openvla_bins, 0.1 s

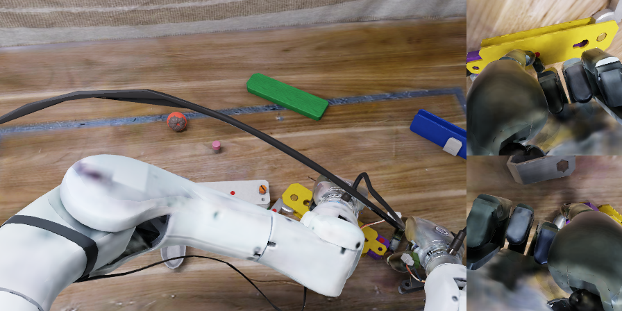R 287 172 945, -27 38 89, -59 66 -46, 0, tips -3 -155 237, -5 -159 236, 5 -144 145, 30 -140 147, 46 -147 132. L 209 127 957, 1 57 82, 4 -82 57, 0, tips -39 160 225, -40 168 225, -22 150 141, 1 149 140, 15 160 128. Camera 881, 0 -57 -82

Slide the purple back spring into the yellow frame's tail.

128 128 128 128 128 128 0 128 128 128 128 128 128 128 128 128 128 128 128 128 128 128 128 128 128 128 128 128 0 128 128 128 128 128 128 128 128 128 128 128 128 128 128 128
